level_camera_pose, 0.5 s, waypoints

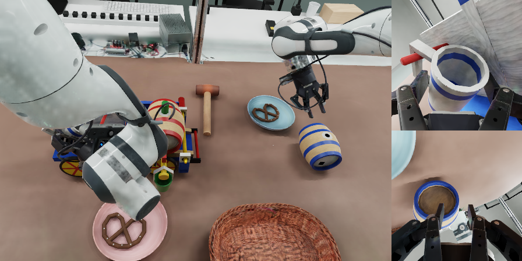R 517 628 683, 49 64 -59, 87 -41 27, 40. L -292 584 482, -71 14 69, 65 50 57, 73. Camera 745, 8 75 66, 99 -10 0
R629657421549564441587459527040 L427646370429514569565550557073

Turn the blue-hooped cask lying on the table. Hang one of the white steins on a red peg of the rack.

R628657421547565440588460526040 L427646370429514569565550557074
